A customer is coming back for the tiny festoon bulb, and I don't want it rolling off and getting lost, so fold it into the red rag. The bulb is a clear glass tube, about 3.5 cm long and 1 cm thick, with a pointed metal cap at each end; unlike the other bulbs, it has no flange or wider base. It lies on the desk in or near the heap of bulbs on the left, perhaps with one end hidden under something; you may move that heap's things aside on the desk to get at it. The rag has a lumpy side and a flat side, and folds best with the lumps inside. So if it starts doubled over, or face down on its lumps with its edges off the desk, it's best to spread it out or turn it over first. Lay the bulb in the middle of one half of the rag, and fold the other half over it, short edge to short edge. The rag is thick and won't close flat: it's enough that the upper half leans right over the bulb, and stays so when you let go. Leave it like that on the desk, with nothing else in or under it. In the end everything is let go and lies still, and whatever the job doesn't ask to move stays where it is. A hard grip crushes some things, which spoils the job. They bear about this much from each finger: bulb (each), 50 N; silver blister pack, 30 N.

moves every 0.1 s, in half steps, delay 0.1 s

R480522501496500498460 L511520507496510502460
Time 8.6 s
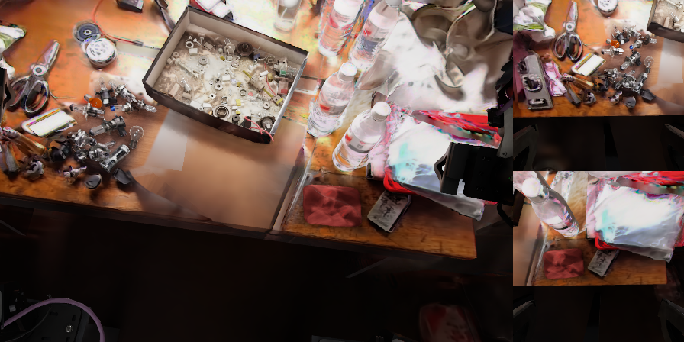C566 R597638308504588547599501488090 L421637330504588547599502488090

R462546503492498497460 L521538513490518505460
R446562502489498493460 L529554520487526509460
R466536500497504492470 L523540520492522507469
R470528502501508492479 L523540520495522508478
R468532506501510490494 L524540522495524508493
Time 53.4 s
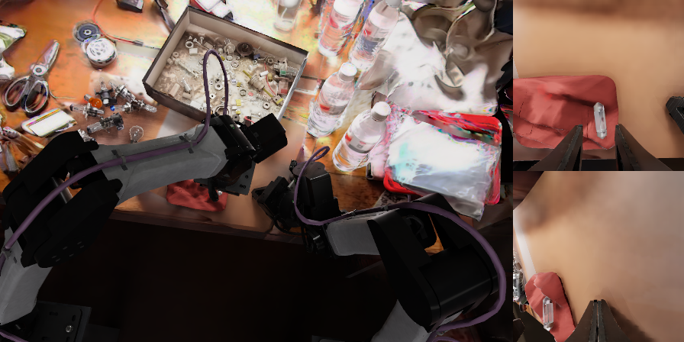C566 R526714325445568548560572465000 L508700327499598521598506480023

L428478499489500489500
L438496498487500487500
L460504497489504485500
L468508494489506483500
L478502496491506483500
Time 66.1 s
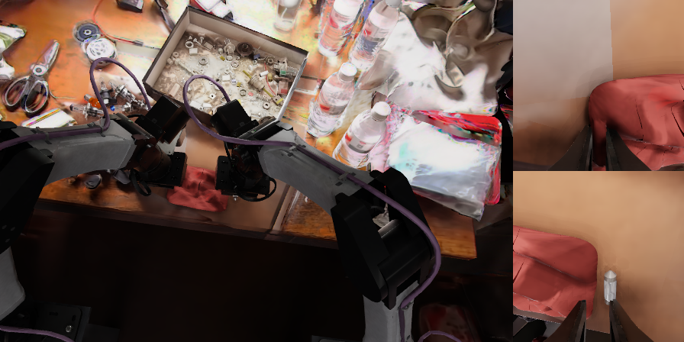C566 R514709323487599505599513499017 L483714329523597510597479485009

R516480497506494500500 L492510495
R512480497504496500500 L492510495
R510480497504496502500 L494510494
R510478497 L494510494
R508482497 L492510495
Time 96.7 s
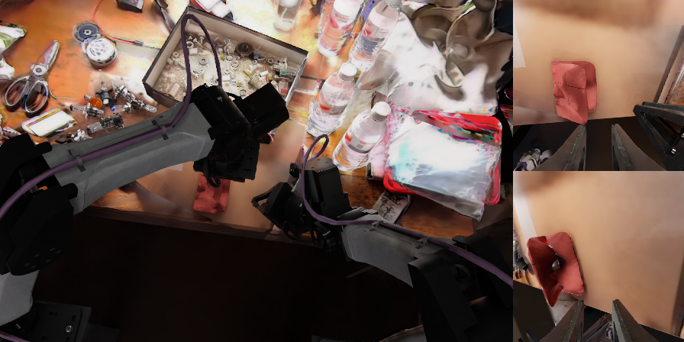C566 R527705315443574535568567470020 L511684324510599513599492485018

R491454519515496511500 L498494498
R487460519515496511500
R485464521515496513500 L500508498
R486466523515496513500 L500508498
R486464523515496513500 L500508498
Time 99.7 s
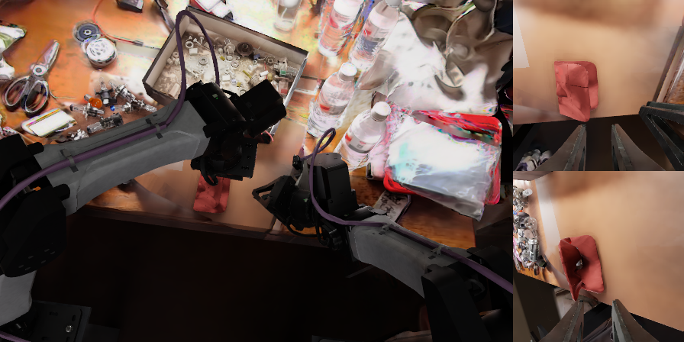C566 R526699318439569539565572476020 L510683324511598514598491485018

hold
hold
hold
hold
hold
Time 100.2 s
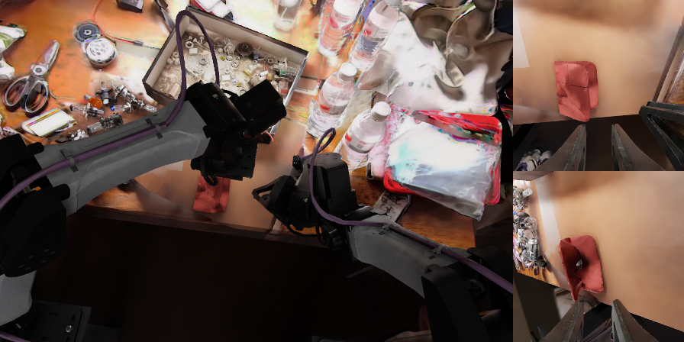C566 R526699318439569539565572476020 L510683324511598514598491485018

done
